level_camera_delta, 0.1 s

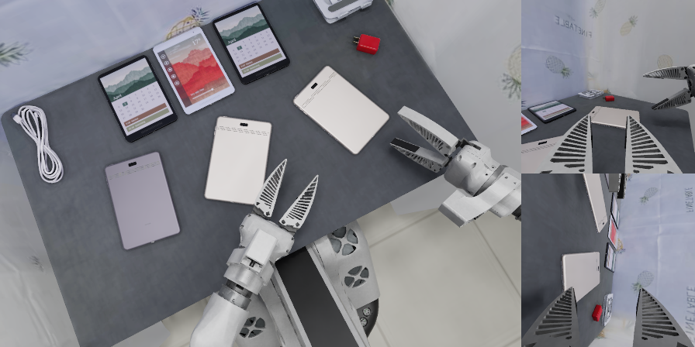R 285 659 225, -68 32 66, -22 -95 23, 106. L 74 662 132, 46 14 87, 88 0 -47, 58. Base. Camera 774, 0 98 20, 100 0 0

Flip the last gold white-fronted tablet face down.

R500495500500500500502 L500499498500500500502 B500500500
